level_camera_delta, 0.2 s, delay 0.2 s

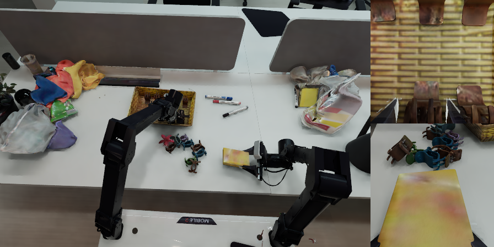R 244 844 389, -92 33 20, 22 2 98, 60. L -51 865 612, 3 88 48, 100 1 -9, 35. Camera 896, 1 83 56, 100 -1 0

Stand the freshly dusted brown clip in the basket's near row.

R500500500500500500461 L500485498501499500499
